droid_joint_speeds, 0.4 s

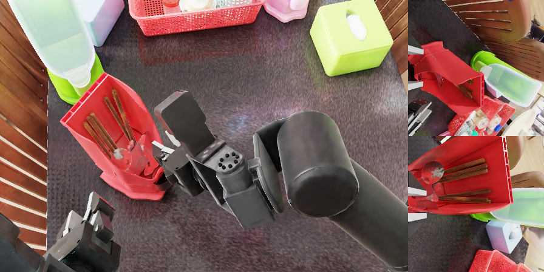R joints -13 -9 28 -122 -54 69 -53, 448 -5 219, 73 21 -66, 27 -96 0, 22. L joints -3 58 -24 -148 105 10 69, 373 139 306, 71 -24 -66, 11 -89 44, 34. Camera 179 69 888, 35 -18 -92, -46 -89 0

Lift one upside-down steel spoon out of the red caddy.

[-0.06, 0.04, 0.12, 0.12, -0.14, -0.14, -0.29, 0.78, 0.29, 0.17, 0.20, -0.12, 0.06, -0.19, -0.11, 0.68]
